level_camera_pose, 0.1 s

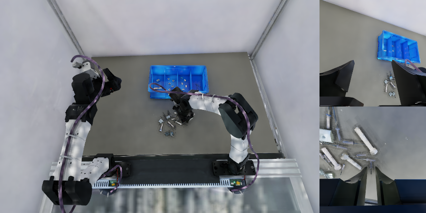R 104 934 407, -6 99 15, 88 -2 48, 17. L -250 651 480, 13 37 92, 92 -39 3, 84. Camera 952, -4 88 47, 100 4 0
R526733352494599515588498548017 L438663370513537592592461503084

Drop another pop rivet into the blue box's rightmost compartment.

R526734353493599515587499549018
